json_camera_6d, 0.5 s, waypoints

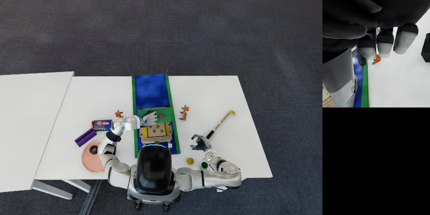R 170 192 1083, -71 24 66, -20 83 -51, 34, tips -13 -74 125, -14 -121 125, -1 -83 78, 13 -85 73, 29 -88 66. L -65 51 1057, -8 2 100, 99 -8 8, 17, tips 22 76 132, 19 105 130, 19 80 82, 32 83 74, 44 86 63. Camera 1119, 2 -51 -86
{"right": {"position": [0.170, 0.192, 1.083], "rotation": [0.673, 0.498, 0.547, -0.201, 0.835, -0.512], "gripper": 0.034, "thumb": [-0.013, -0.074, 0.125], "index": [-0.014, -0.121, 0.125], "middle": [-0.001, -0.083, 0.078], "ring": [0.013, -0.085, 0.073], "little": [0.029, -0.088, 0.066]}, "left": {"position": [-0.065, 0.051, 1.057], "rotation": [-0.084, -0.996, 0.010, 0.993, -0.083, 0.081], "gripper": 0.017, "thumb": [0.022, 0.076, 0.132], "index": [0.019, 0.105, 0.130], "middle": [0.019, 0.080, 0.082], "ring": [0.032, 0.083, 0.074], "little": [0.044, 0.086, 0.063]}}

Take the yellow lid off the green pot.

{"right": {"position": [0.170, 0.192, 1.083], "rotation": [0.673, 0.497, 0.547, -0.201, 0.835, -0.512], "gripper": 0.039, "thumb": [-0.013, -0.074, 0.125], "index": [-0.014, -0.121, 0.125], "middle": [-0.001, -0.083, 0.078], "ring": [0.013, -0.085, 0.073], "little": [0.029, -0.088, 0.066]}, "left": {"position": [-0.072, -0.016, 1.087], "rotation": [-0.091, -0.996, -0.011, 0.994, -0.092, 0.065], "gripper": 0.000, "thumb": [0.022, 0.076, 0.132], "index": [0.019, 0.105, 0.130], "middle": [0.019, 0.080, 0.082], "ring": [0.032, 0.083, 0.074], "little": [0.044, 0.086, 0.063]}}
